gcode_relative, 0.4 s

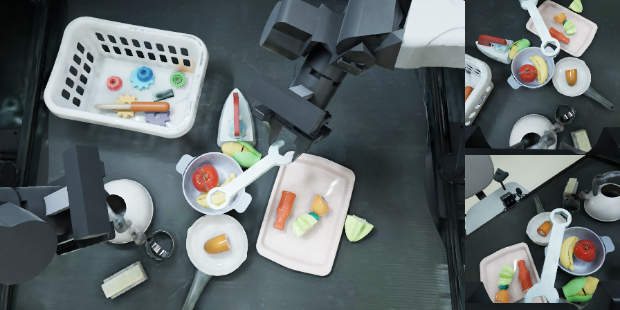R 16 -95 155, -64 41 -65, 64 75 -16, 41. L -86 181 199, 12 -56 -82, -98 -22 1, 46. Camera -118 -10 718, 21 0 -98, -2 -100 -1

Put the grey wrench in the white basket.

T1 G91 G1 X64.3 Y92.1 Z29.9 A1.5 B-3.5 C-18.1 S13.2
T2 G91 G1 X1.1 Y-0.4 Z-0.3 A0.0 B0.0 C0.2 S45.4
